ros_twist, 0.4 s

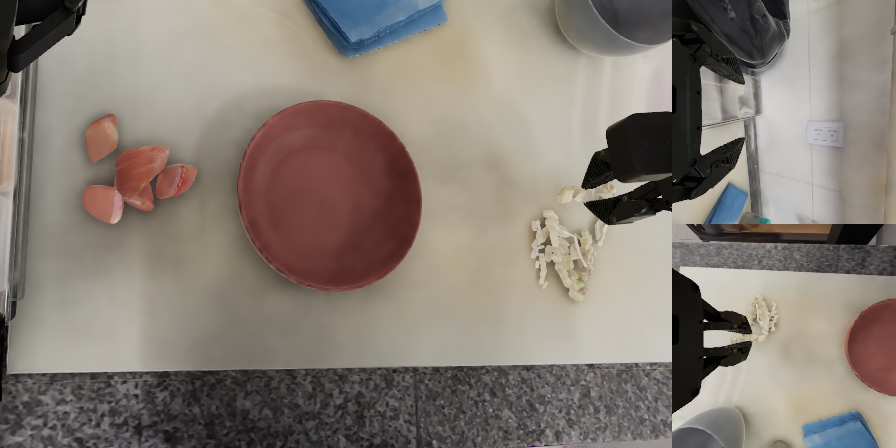R 301 -336 64, 0 0 -100, 100 7 0, 12. L 487 231 188, 95 -13 -28, -14 -99 -2, 95. Camera 147 193 716, 17 -35 -92, -6 -94 34

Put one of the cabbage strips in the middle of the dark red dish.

right_twist: {linear: {x: -0.001, y: 0.001, z: 0.046}, angular: {x: 0.00, y: 0.00, z: 0.00}}
right_gripper: {position: 0.000}
left_twist: {linear: {x: 0.000, y: 0.000, z: 0.000}, angular: {x: 0.00, y: 0.00, z: 0.00}}
left_gripper: {position: 0.095}
